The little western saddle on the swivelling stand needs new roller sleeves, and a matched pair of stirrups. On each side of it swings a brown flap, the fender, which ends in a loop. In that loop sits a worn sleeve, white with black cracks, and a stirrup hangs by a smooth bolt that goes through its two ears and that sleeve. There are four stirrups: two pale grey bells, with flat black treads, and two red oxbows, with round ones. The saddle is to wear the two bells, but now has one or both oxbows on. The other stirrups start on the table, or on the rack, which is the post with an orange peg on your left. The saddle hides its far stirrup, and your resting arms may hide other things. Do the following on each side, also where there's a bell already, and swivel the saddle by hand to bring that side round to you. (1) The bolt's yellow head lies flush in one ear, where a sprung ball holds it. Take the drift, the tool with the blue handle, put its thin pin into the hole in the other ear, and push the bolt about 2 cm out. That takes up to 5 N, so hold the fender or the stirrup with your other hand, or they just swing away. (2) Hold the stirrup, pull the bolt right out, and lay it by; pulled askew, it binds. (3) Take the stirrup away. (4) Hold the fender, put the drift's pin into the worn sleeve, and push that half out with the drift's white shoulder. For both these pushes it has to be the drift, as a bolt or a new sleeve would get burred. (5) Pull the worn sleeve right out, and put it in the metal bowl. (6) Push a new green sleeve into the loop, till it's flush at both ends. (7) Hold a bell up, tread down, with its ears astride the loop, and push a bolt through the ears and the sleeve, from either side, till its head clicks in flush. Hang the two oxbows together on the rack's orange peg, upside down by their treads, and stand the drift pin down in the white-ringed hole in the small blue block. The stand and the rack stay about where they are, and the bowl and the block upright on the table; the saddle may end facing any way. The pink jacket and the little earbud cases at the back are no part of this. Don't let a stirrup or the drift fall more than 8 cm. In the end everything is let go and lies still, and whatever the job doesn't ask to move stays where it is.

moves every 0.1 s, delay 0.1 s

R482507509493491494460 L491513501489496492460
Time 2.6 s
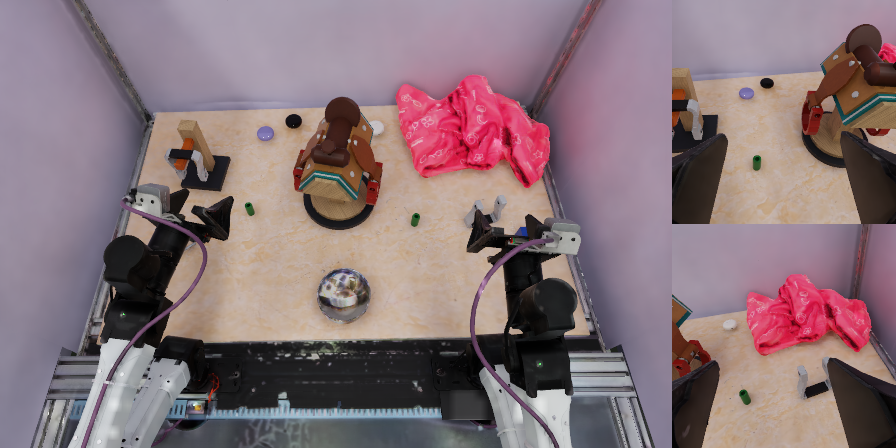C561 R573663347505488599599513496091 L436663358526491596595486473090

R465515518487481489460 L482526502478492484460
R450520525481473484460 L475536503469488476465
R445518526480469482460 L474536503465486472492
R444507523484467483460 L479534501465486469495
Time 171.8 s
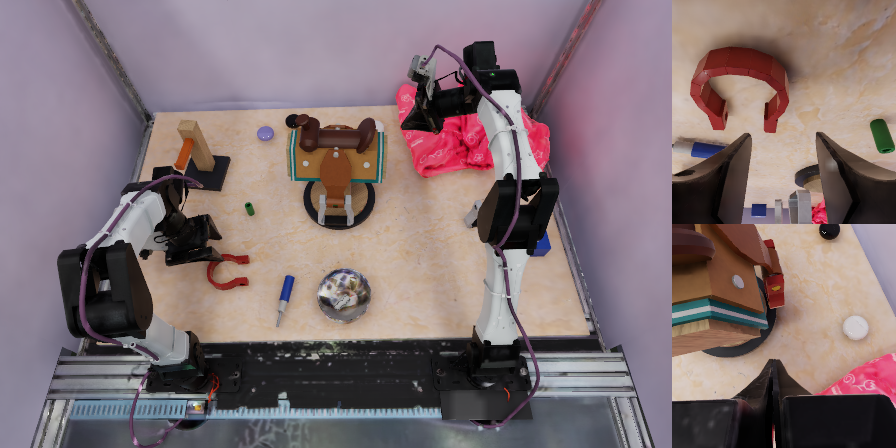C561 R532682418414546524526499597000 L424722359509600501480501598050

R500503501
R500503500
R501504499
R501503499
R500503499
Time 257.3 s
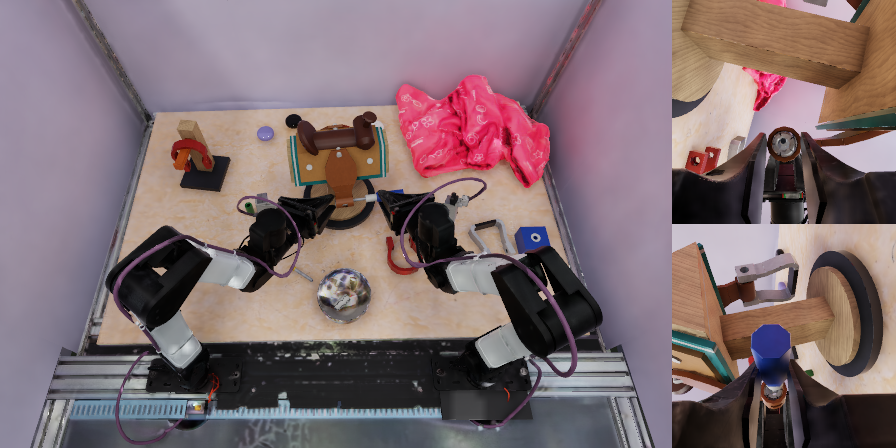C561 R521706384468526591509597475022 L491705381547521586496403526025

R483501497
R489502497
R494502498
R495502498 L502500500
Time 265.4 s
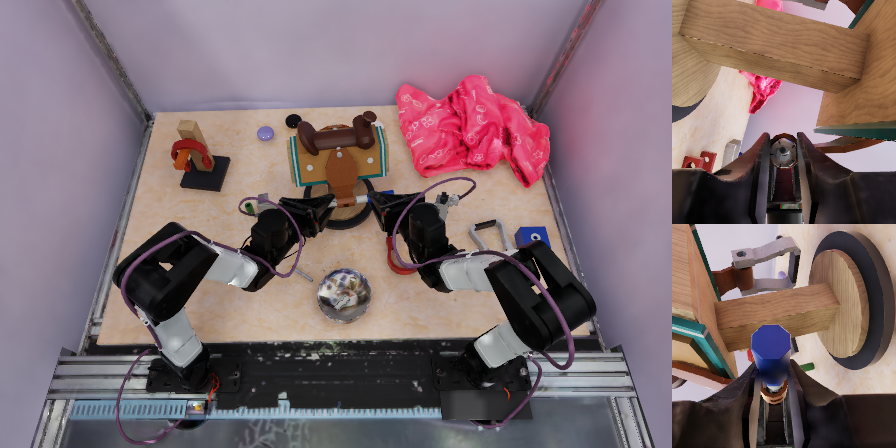C561 R518706383466526590508597475022 L491705382546519587493404525019

R522500504 L501500501
R527500503 L501500501
R522496500
R522495499
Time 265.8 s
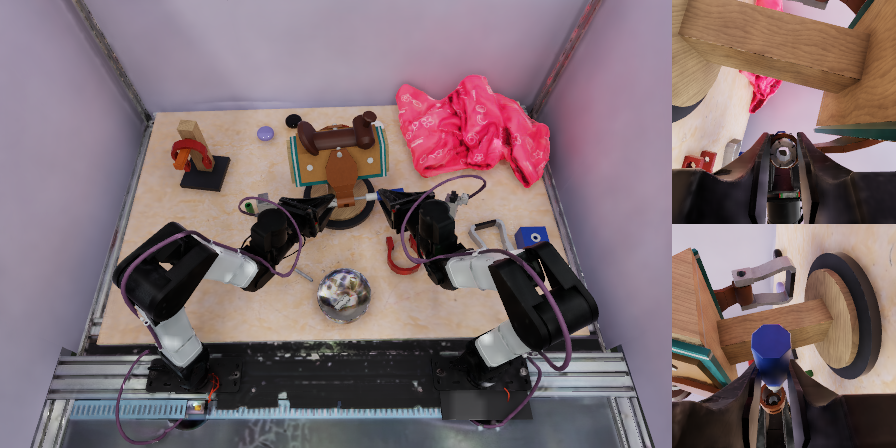C561 R525707386469528591507596473022 L491705382546519587493404525020

R514495498502497499490
R501489496503494501490
R514481491508496490490
R537477487512500478490
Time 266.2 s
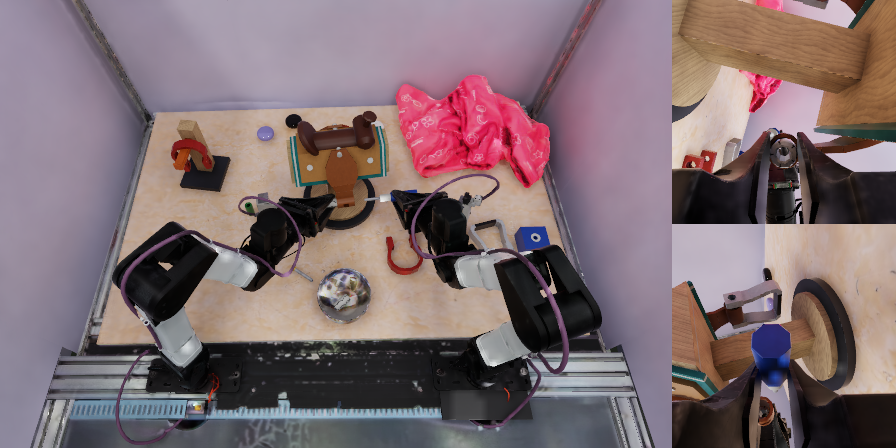C561 R532711386472532591511595470022 L491705382547519586493404525020

R558474484514505468490
R566475484514506461490
R566483484509507457490
R567491484504507455490
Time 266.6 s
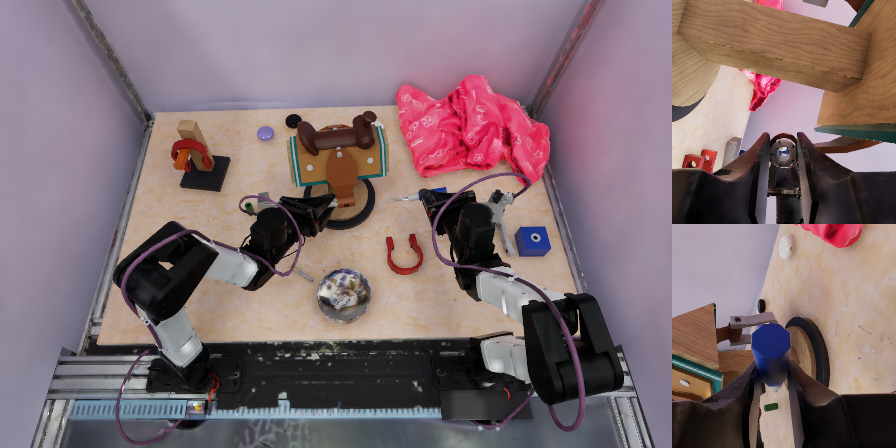C561 R553702382492525596538590480022 L491705382547519586493403525020

R567494483500508454490
R568495483497508453490
R567495483494508453490
R568492484492508453490
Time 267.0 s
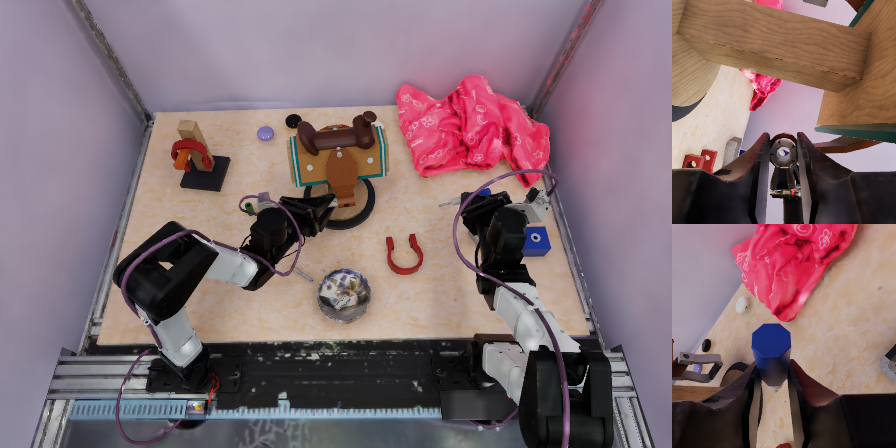C561 R577700377517525595569566470022 L491705382547519586493403525020

R568488485490507454490
R568481487490507454490
R568475490489507455490
R567469493489506455490
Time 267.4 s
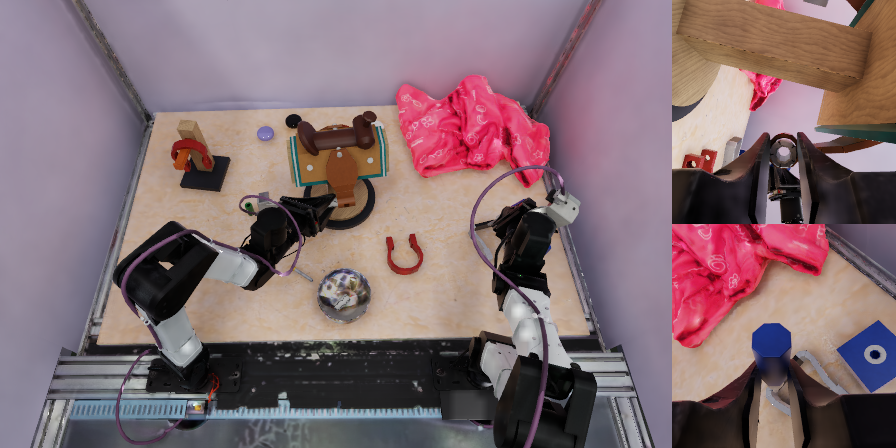C561 R599703370540529587584527453022 L491705382547519586493403525020

R548480497494503466490
R528492500498499477490
R510488506504496486490
R501486507507495491490
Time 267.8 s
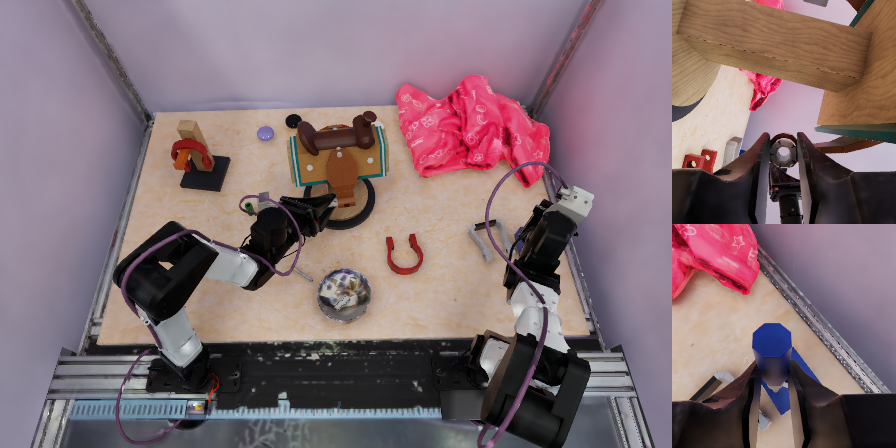C561 R612705367551530581585500447022 L491705382547519586493403525020

R498481509508495494490
R498479510509496495490
R497481509508496496490
R497483508508496497490
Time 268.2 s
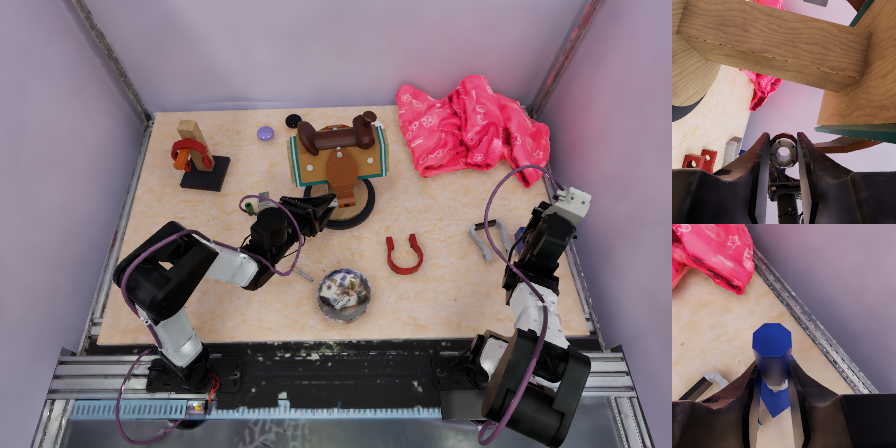C561 R612705367551528581585497447022 L491705382547519586493403525020

R496485508507496497490
R497488506506497498490
R498492504504498499490
R498496502
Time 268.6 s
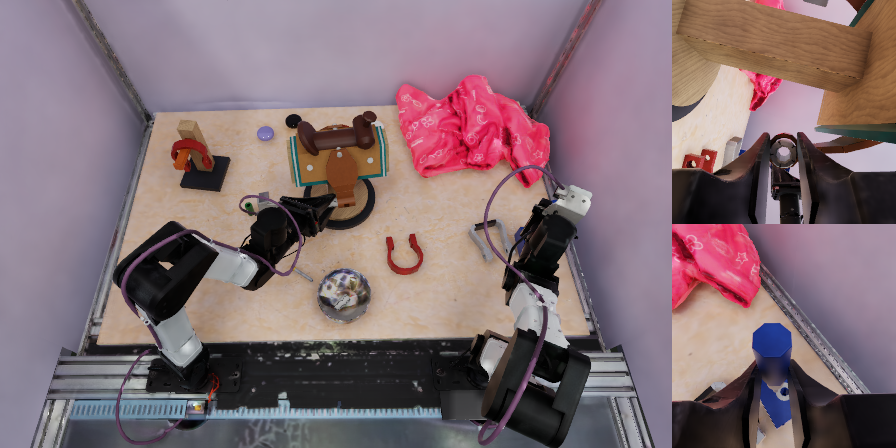C561 R612701369550522584586498449022 L491705382547519586493403525020

hold
hold
hold
hold
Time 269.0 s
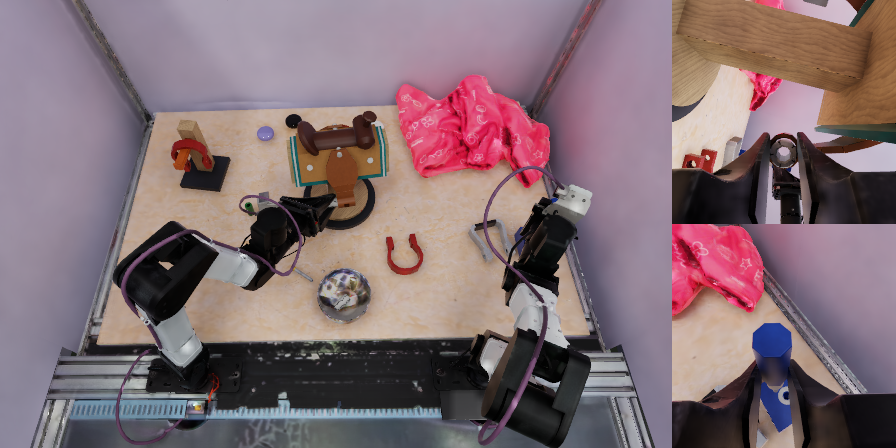C561 R612701369549520585587498450022 L491705382547519586493403525020

hold
R502507497
R505514495
R507520493
R510521494500499500490
R507513498
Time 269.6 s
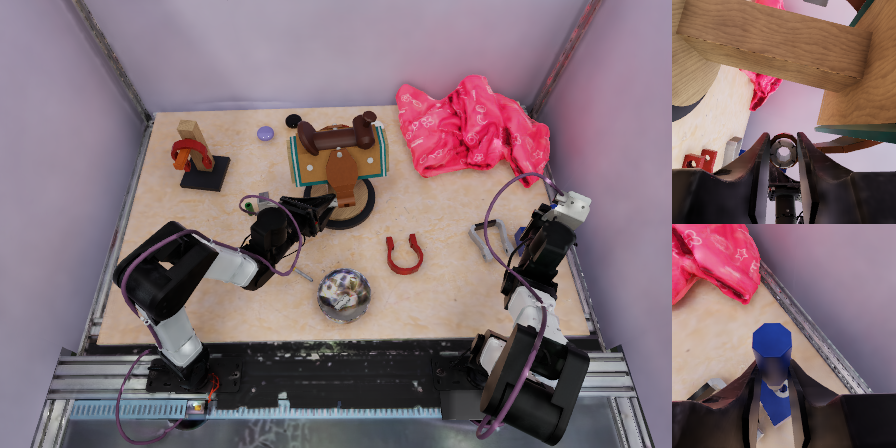C561 R613707367549523584586499449022 L491705382547519586493403525020

R504503501
R501503501
R501502501
R502502500
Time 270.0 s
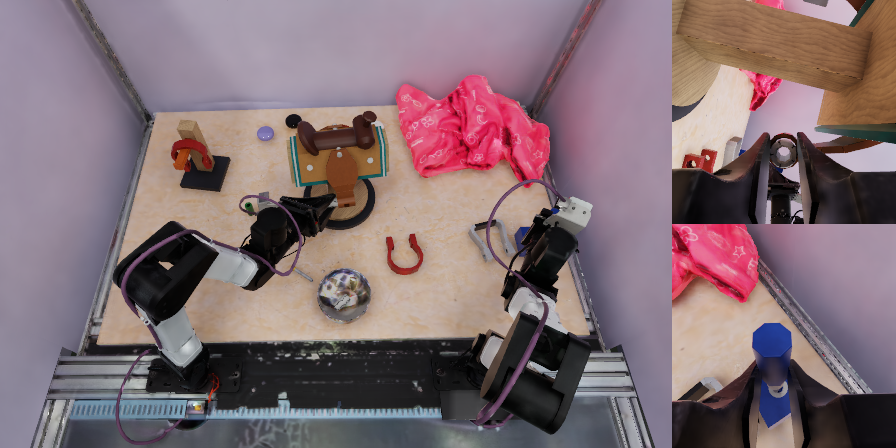C561 R614707367548520585587499451022 L491705382547519586493403525020

R502503500
R502503499
R501502500
hold
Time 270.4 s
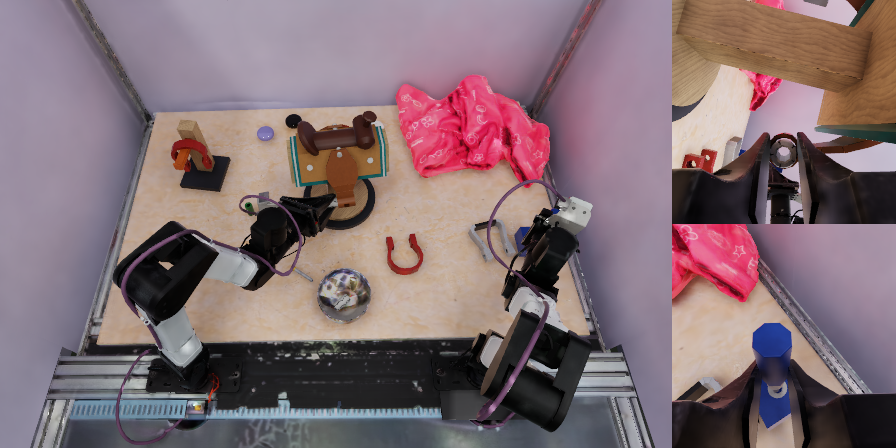C561 R614707367548520585587499451022 L491705382547519586493403525020

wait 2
R501501499
R503501498
R502501498
hold
R500503499
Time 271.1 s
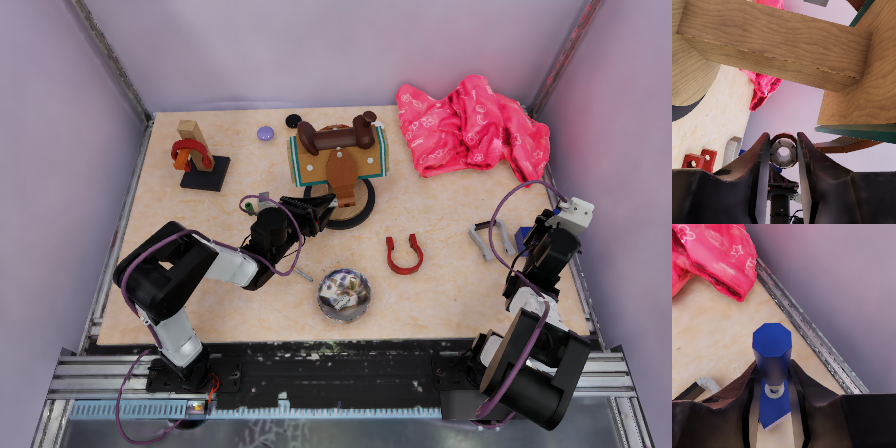C561 R615707367548520585587499451022 L491705382547519586493404525020

R499505498
R499507497
R498508496
R499508497
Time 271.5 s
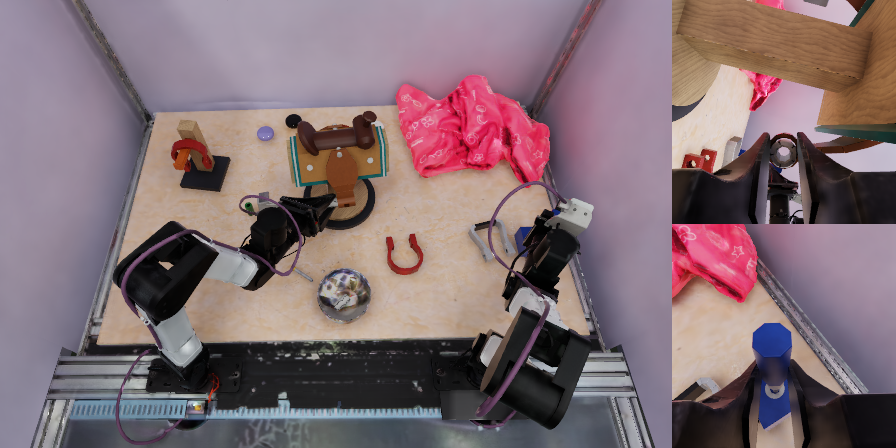C561 R614707367548519586587499451022 L491705382547519586493404525020

R499508497
R499508497
R499506497
R500510499
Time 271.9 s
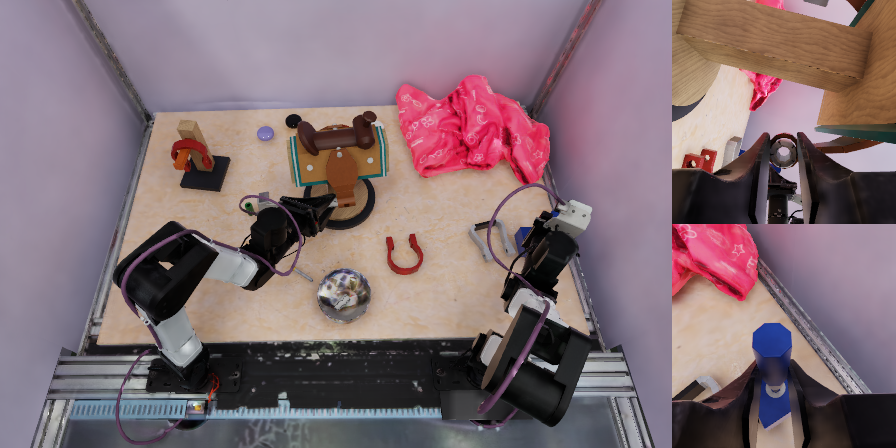C561 R614708367548519586587499451022 L491705382547519586493404525020

R501516501
R501515501
R501507501
R501496501
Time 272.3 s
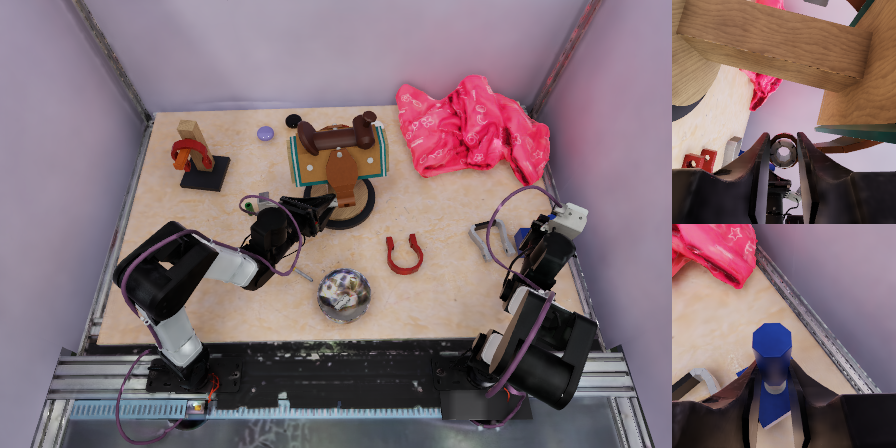C561 R614713367547523585587499451022 L491705382547519586493404525020

R501493501502501498490
R501494501
R501494501
R501494501
R501495501
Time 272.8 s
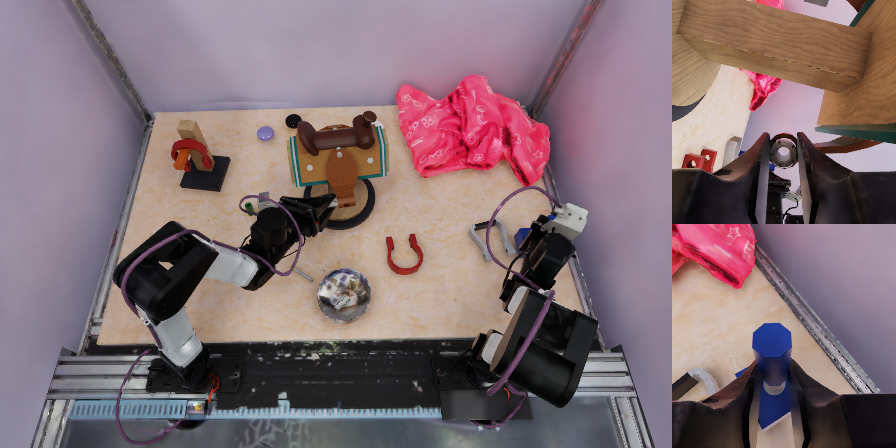C561 R615713367548522585587499451022 L491705382547519586493404525020

R501495501
R501496501
R501496501
R501496501
R501497501
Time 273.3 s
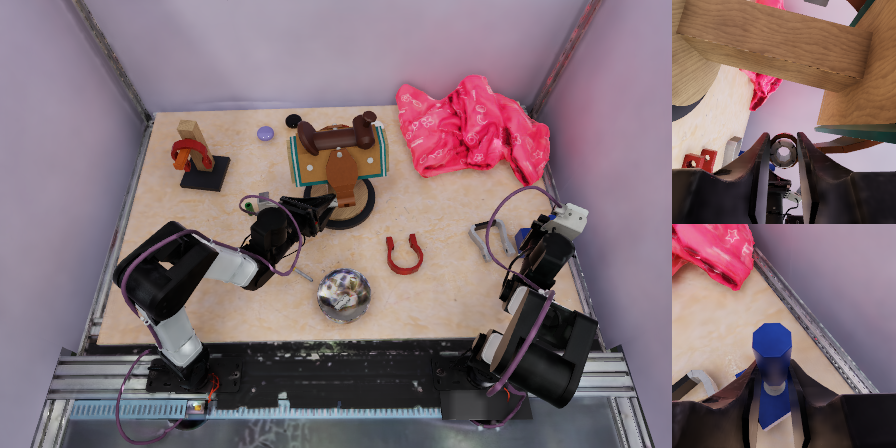C561 R615713366549522585587498450022 L491705382547519586493404525020

R500498501
hold
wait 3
R500508500
R500515500
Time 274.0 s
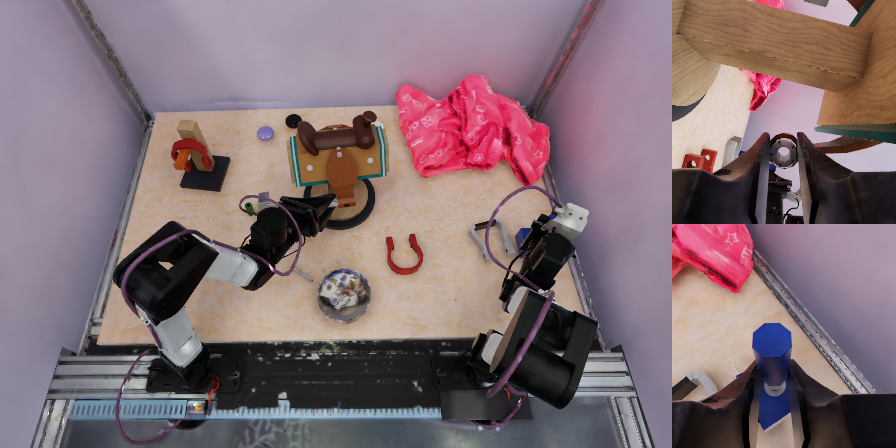C561 R615712367549521585587498450022 L491705382547519586493404525020

R500515500
R499512499
R499504500501499500526
R499505499500499501526
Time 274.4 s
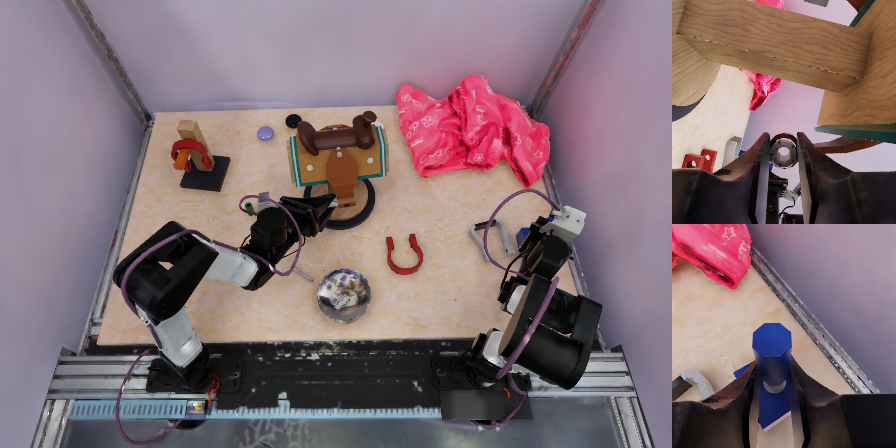C561 R615715367550520585586498450024 L491705382547519586493404525020

R499508499499499501523
R498513497497499502500
R497516497496499503500
R496517496496499503500
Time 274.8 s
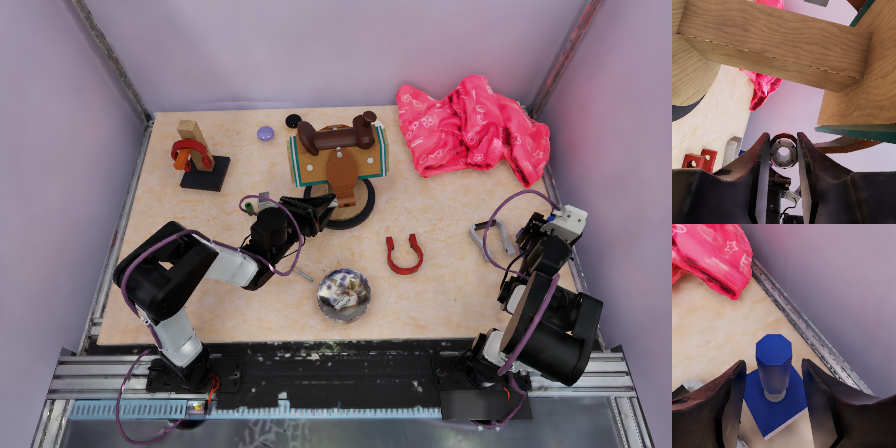C561 R616713368550516585586498450047 L491705382547519586493404525020

R493511490496499503500
R490505484496499504500
R487497479496499504500
R486496477495499504500
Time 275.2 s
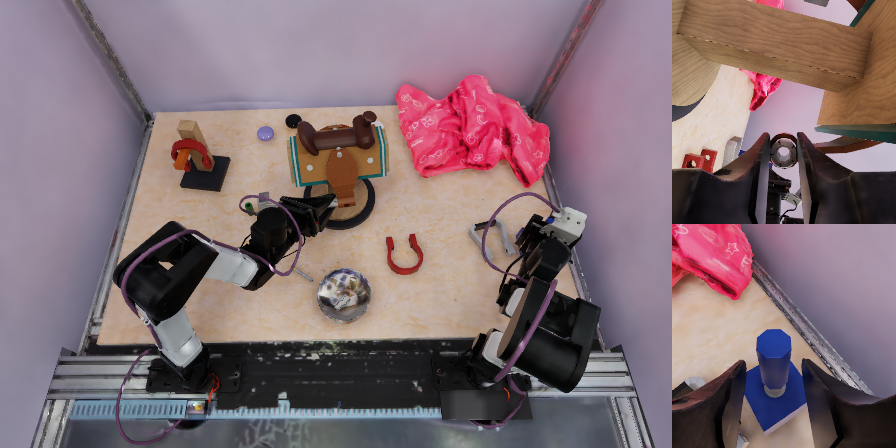C561 R615710366550513585586498450047 L491705382547519586493404525020

R483506476491499506500
R482520476487499509500
R465528483483495513529
R448529491481492515528
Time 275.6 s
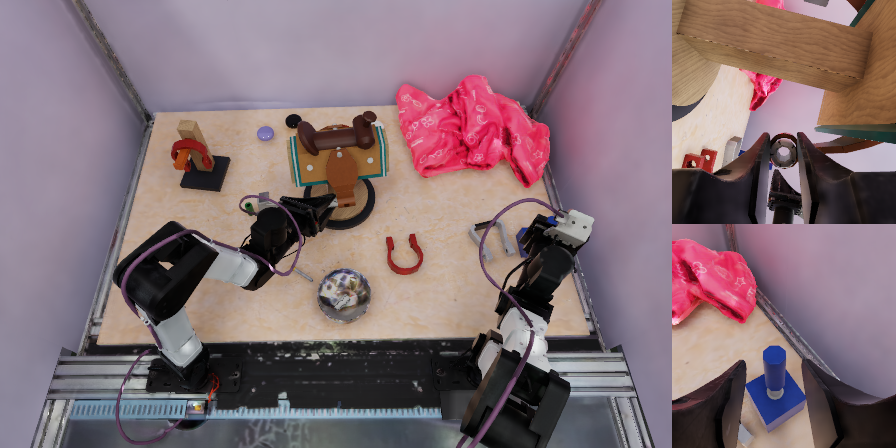C561 R611698360551505586586498449055 L491705382547519586493404525020

R430528500479488517520
R427522504479489516500
R430516504479492514500
R434516503478494511500
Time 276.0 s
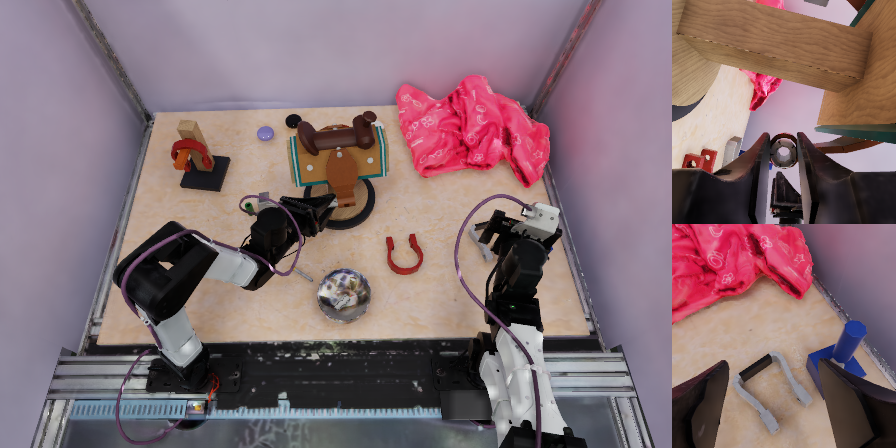C561 R585698364529518594595504470075 L491705382547519586493404525020

R437513502479496508500
R439508503481497505500
R439504504483497503500
R438501505485496502500
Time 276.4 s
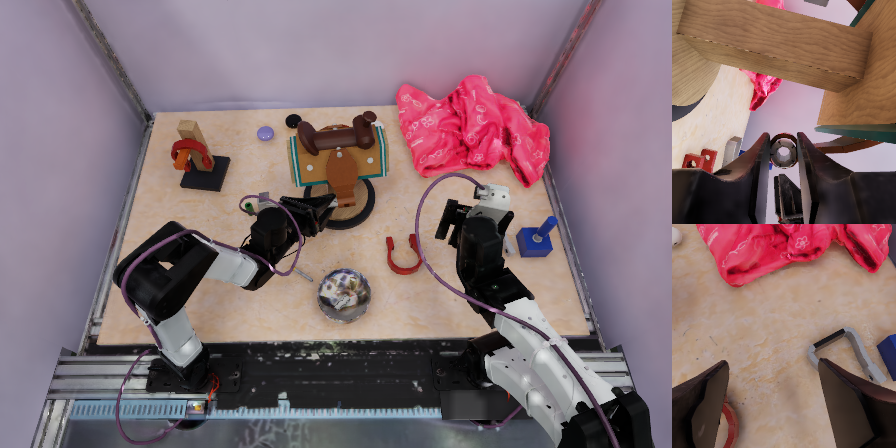C561 R560698368514535593598505483075 L491705382547519586493404525020

R438499506487495500500
R437497507488494499500
R436496508489493497500
R436497508490493496500
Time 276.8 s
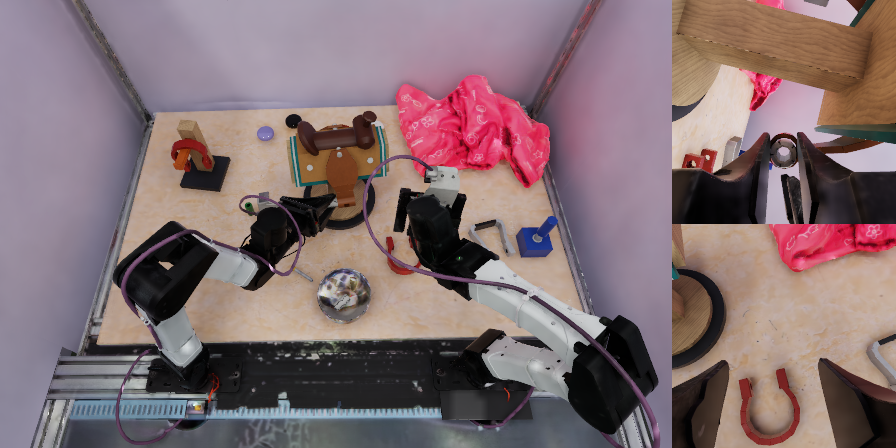C561 R537695372504543590600505494075 L491705382547519586493404525020

R435497508491492494500
R435497507491491493500
R435497508493490491500
R435497508494489490500
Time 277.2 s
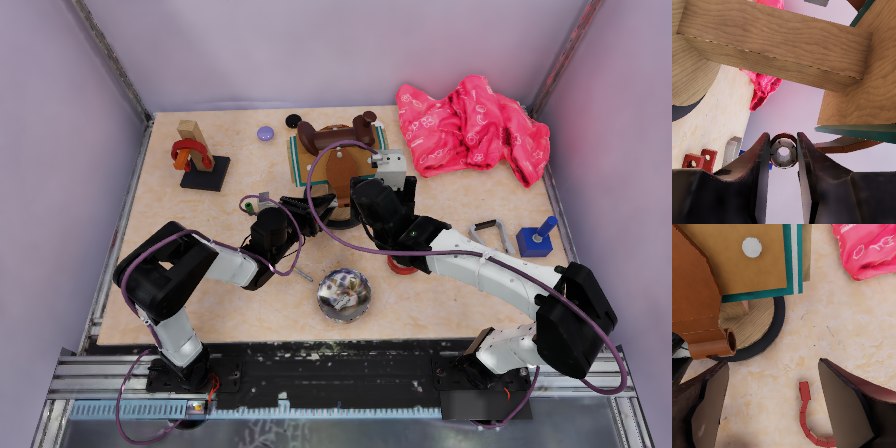C561 R515692375495546589600502505075 L491705382547519586493404525020

R459503503494493491500
R483506499495497492500
R504510496495500492500
R508508496495501493500
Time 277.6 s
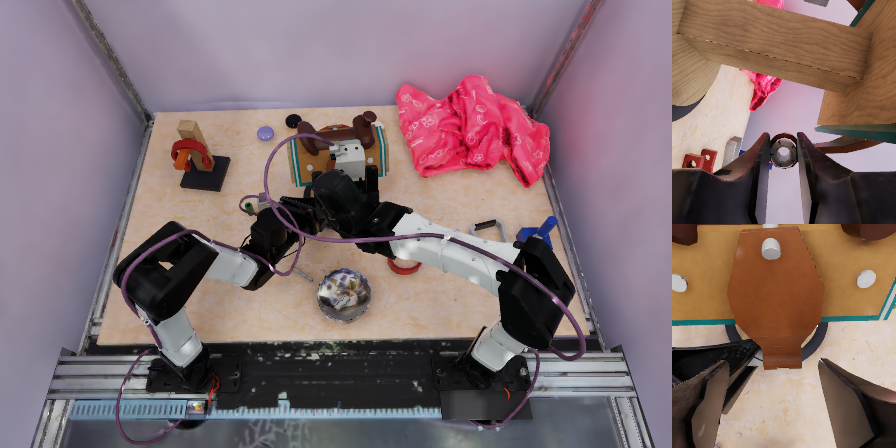C561 R500690378489547587599500513075 L491705382547519586493404525020

R508507497496501494500
R507507497496501494500
R506506498496501495500
R505506498497500496500
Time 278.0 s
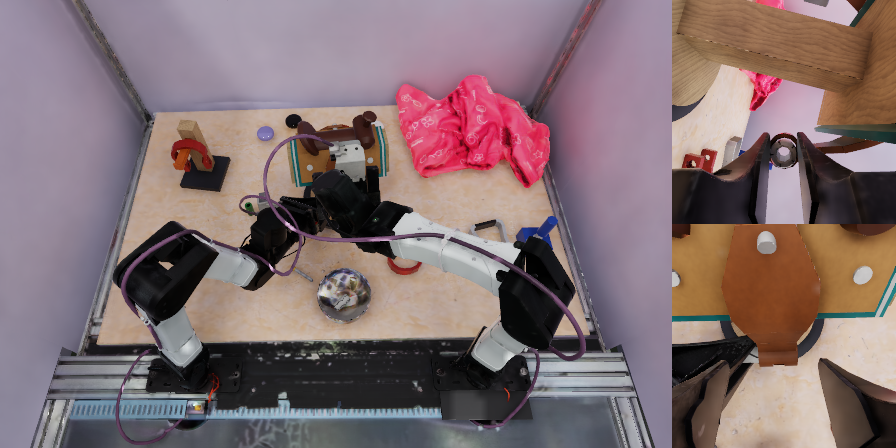C561 R501691377490549587599497513075 L491705382547519586493404525020

R504506499497500497500
R503505499
R502504500
hold
